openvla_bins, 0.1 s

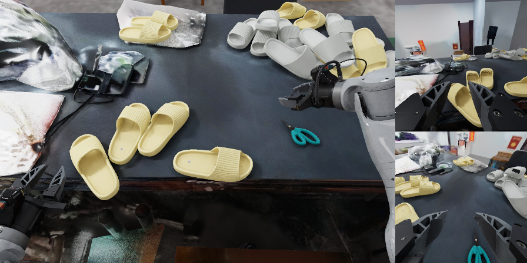R 273 -105 786, -52 -12 85, 77 -51 40, 58. L -343 91 623, 9 -67 74, 99 14 0, 35. Camera 771, 0 -59 -81

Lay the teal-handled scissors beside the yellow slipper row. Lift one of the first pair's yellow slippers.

131 131 130 126 129 127 185 136 123 134 132 127 138 110
